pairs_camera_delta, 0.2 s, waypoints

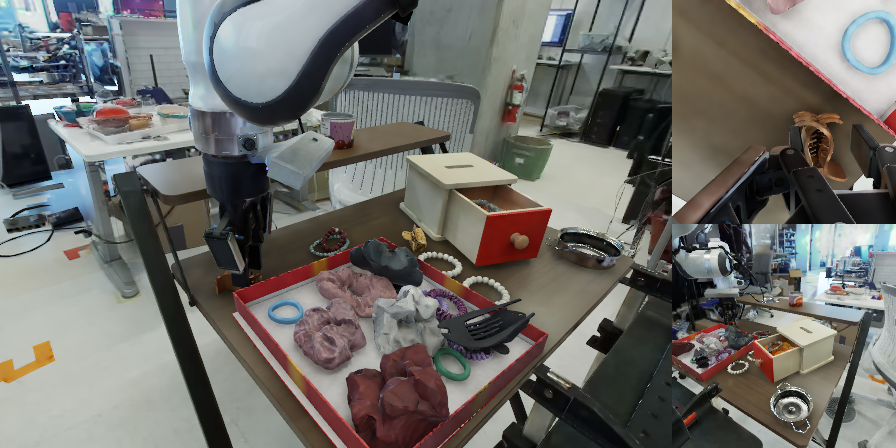R -118 62 522, -1 89 45, -21 44 -87, 41. Camera 336, 4 -89 -46

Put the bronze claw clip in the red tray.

position x=-11 y=+9 z=+9 rotation rx=+0.3 ry=-0.7 rz=+1.3 grip=-1
